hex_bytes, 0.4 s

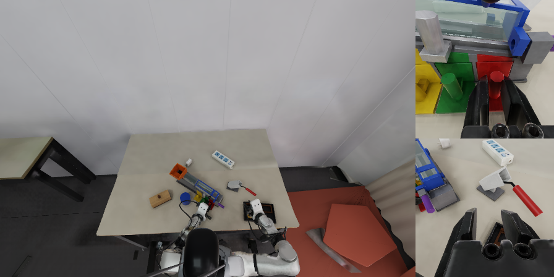R 194 961 328, -36 48 80, 91 1 41, 28. L -15 1063 362, 52 35 78, 83 2 -56, 13. Camera 1093, -2 76 65, 100 3 0

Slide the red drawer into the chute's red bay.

800800800800800800A797FD7FD7EC80C805802AE5
